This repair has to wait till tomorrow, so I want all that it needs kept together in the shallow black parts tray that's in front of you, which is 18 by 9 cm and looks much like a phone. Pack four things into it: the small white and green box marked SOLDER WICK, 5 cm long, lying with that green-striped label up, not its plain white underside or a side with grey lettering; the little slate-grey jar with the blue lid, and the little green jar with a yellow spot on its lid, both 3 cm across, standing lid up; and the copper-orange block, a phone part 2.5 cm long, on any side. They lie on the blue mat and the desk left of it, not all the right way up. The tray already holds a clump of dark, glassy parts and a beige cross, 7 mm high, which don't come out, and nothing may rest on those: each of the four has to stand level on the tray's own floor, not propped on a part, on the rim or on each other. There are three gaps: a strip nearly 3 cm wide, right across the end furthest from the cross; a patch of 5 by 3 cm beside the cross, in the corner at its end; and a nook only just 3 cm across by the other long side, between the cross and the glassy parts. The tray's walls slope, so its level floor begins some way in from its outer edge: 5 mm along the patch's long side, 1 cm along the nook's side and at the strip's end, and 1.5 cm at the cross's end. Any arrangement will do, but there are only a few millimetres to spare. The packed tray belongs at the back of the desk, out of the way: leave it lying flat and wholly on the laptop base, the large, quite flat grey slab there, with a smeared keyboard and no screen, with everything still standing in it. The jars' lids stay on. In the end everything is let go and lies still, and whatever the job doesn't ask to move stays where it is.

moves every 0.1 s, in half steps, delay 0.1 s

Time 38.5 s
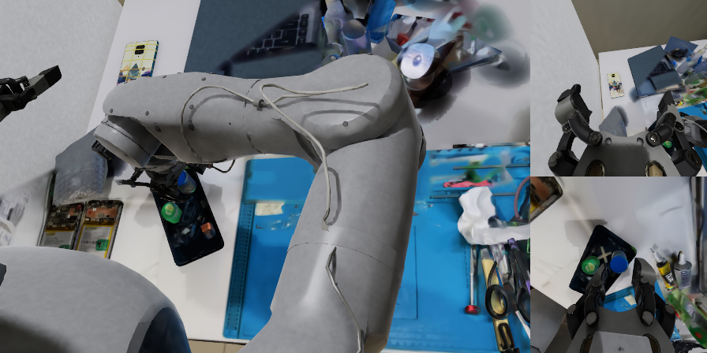C559 R410689353480597514554499584045e495608319 L371633382527534590596499472121e347663266

R538458474492516494500
R553480463489518493510
R557490461490520495510
R560498458487520493507
R539498476492512496500
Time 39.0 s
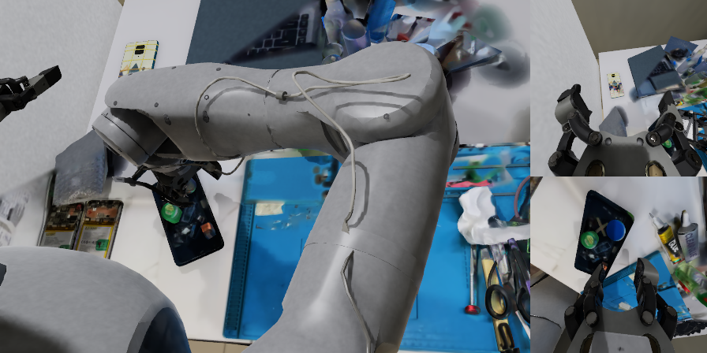C559 R421683346487599509566502575054e502604317 L371633382527534590596499472121e347663266

R539498476494512495507
R550500464490518495506
R562502456487522493500
R542502472492514494500e524480490
R541502471492512494507e522476491
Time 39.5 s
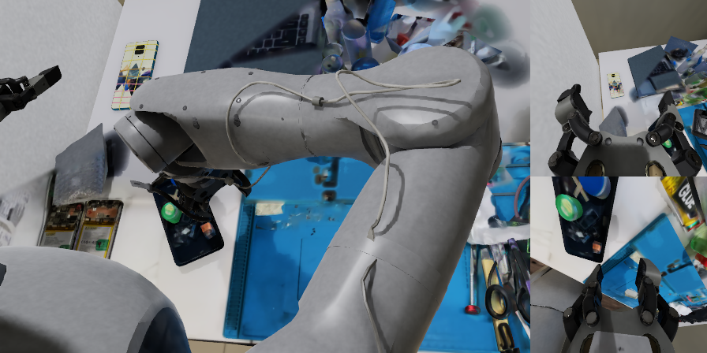C559 R432683337492600503576504565060e511604313 L371633382527534590596499472121e347663266

R553500467491516492507
R563502460489520493505
R540500473492514496500
R541500471492514494507
R551502463489518493506e530480480
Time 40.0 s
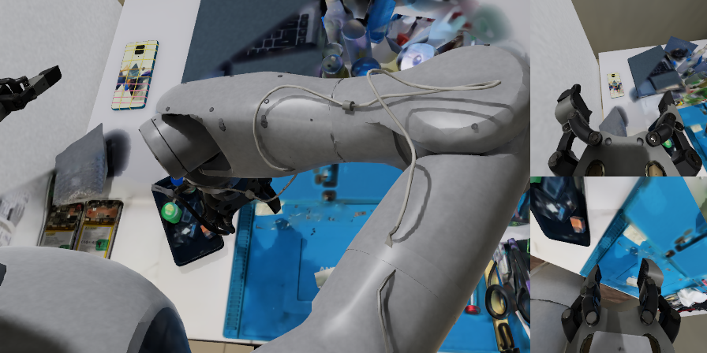C559 R444684330498600496584504554068e518601310 L371633382527534590596499472121e347663266

R564504455487520491500e538478474
R543500476494512494500
R540500473492514496507
R551500463490518495507
R560502458487520493505e535480470
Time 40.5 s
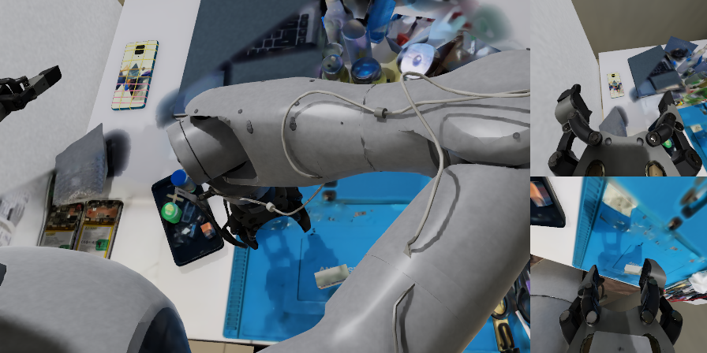C559 R456684322502599488591503541077e525598305 L371633382527534590596499472121e347663266

R539500471492514494500e519476481
R534500481496512495507
R530500480494510495507
R531500478494510495500
R524498482495508497500
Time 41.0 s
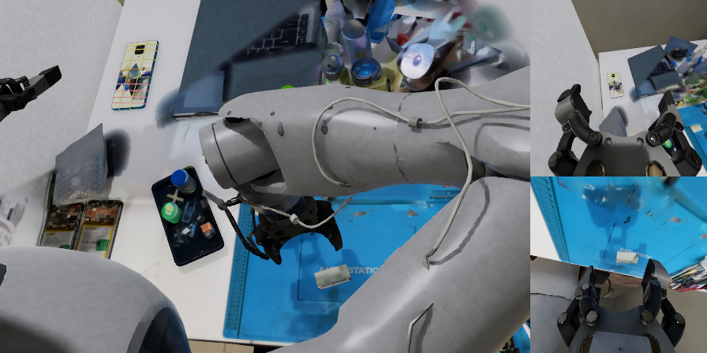C559 R465685315504598481595501530085e531595299 L371633382527534590596499472121e347663266

R519500486495508497500e508482491
R515500489497506499500e503478495
R515498493499504498500
R512498490497504499500
R512500490
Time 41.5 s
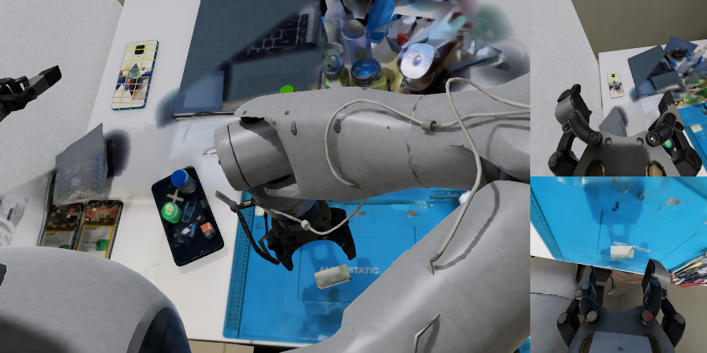C559 R470685312505597478597501524085e533593297 L371633382527534590596499472121e347663266

R514500490497504497500
R510498493
R503498497
Re497488503
Re497488503
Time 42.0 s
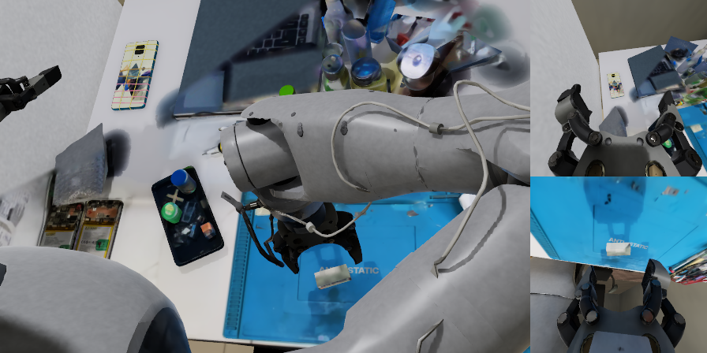C559 R472685310505597477598500522085e534592296 L371633382527534590596499472121e347663266

hold
hold
hold
hold
hold
hold
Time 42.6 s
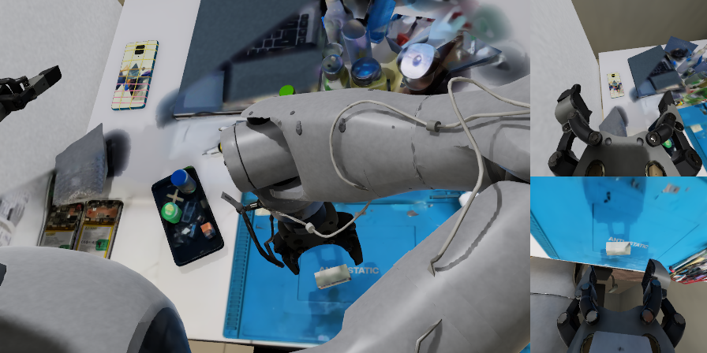C559 R472685310506597476598500522085e533591296 L371633382527534590596499472121e347663266

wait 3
R499518498491500499500
R499534498485502498500
R501540496482502497492
R503534495486502496492
R501528496488502495495
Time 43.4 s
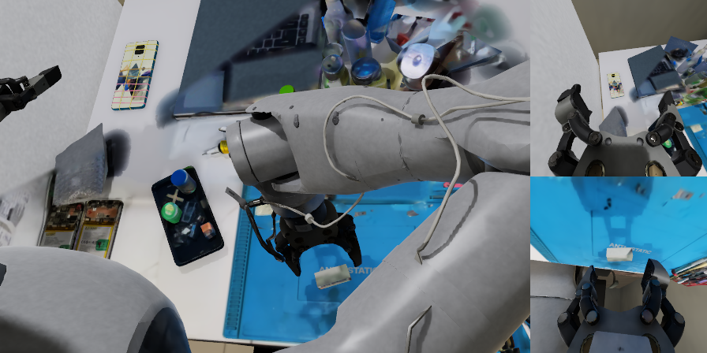C559 R471690310506595468598501522081e530594300 L371633382527534590596499472121e347663266

R501518496493502498500e481496519
R501514497493500498495e482492516
R506514500494500495495
R503516501493500498500
R501516496493500498500
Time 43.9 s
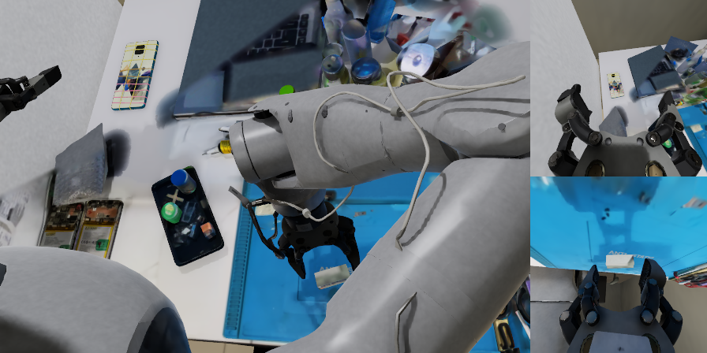C559 R471695310508592463598500521074e526594304 L371633382527534590596499472121e347663266

R501516497493502498500
R503512495493502498500
R503508497496500499466e486492510
R501504497497500499466e488486510
R505502503501500497477
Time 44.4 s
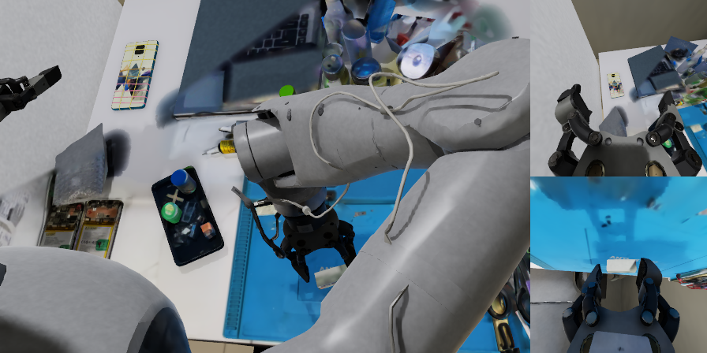C559 R471697309508590458598501521057e523595306 L371633382527534590596499472121e347663266

R504502501501500497489
R504502501499500498489
R503502501500500500489
hold
hold
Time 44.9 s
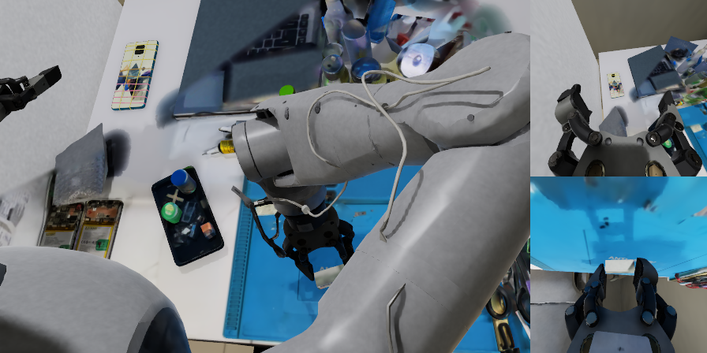C559 R471697310509590458598500521052e523594306 L371633382527534590596499472121e347663266

hold
R501480502
R501456502503500501490
R498452507508498506490
R495462512516494510490
R493478519523490514490
R492486521526488517490e530480468
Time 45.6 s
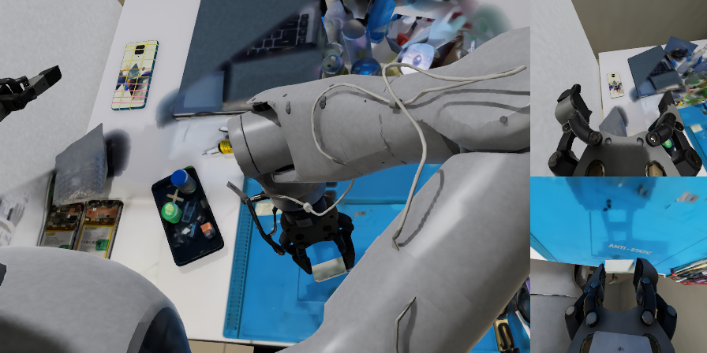C559 R471690311506594466597502524052e527589302 L371633382527534590596499472121e347663266

R492492521527488519490e532484463
R496496520529488518490
R495496518529488518490
R495496516527488519490
R495496516527488519490
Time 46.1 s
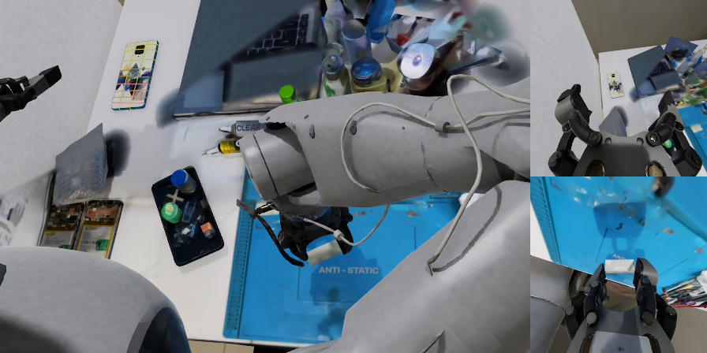C559 R469689317493599491592510538052e535587293 L371633382527534590596499472121e347663266

R496498516529488518490
R496498514529488518490
R497498511527488519490
R497496511527488519490
R500496513527488519490
